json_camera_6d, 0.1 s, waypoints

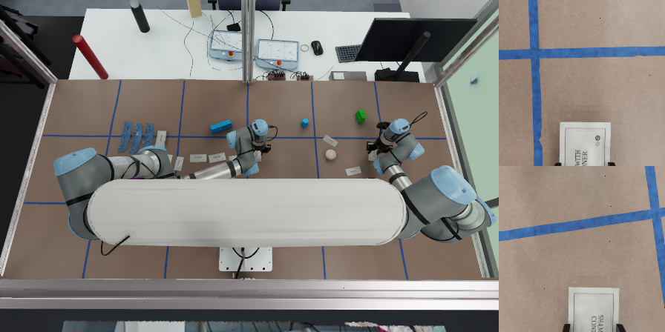R 694 -77 1653, -1 35 94, 99 16 -5, 45. L 44 -72 1646, -1 35 94, 100 4 0, 46. Camera 1564, 1 -35 -94
{"right": {"position": [0.694, -0.077, 1.653], "rotation": [0.167, -0.923, 0.348, 0.986, 0.161, -0.046], "gripper": 0.045}, "left": {"position": [0.044, -0.072, 1.646], "rotation": [0.042, -0.937, 0.346, 0.999, 0.043, -0.004], "gripper": 0.046}}

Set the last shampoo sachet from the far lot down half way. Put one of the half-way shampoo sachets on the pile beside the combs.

{"right": {"position": [0.576, -0.076, 1.651], "rotation": [0.166, -0.923, 0.347, 0.986, 0.161, -0.045], "gripper": 0.024}, "left": {"position": [-0.058, -0.090, 1.651], "rotation": [0.047, -0.937, 0.347, 0.999, 0.045, -0.014], "gripper": 0.024}}
